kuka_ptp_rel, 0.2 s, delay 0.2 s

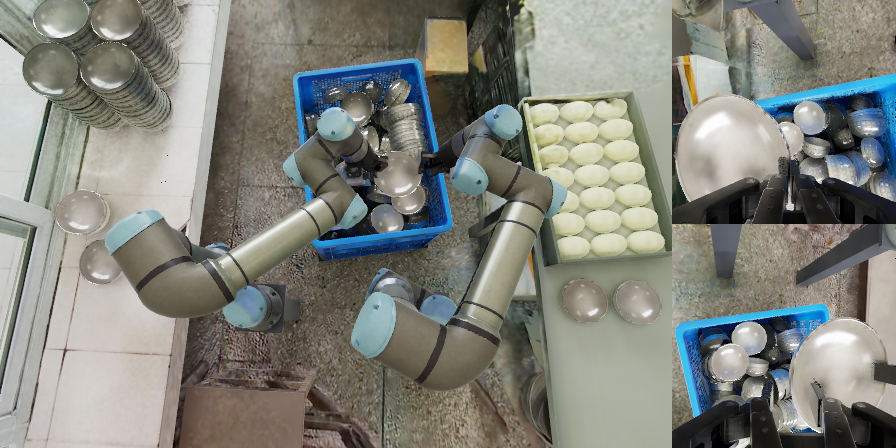R joints 65 -105 108 -86 -73 -26, 403 -230 307, 0 33 -94, 0 94 33, 36. L joints 41 -92 108 -123 -103 -51, 402 -79 279, 0 -35 -94, 0 94 -35, 4. Camera -6 -14 1343, 23 3 -97, 5 -100 -2

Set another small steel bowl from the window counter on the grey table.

R: PTP_REL {A1 0.91, A2 0.11, A3 2.55, A4 -2.96, A5 0.13, A6 0.94}
R: GRIP(35.9)
L: GRIP(0.0)
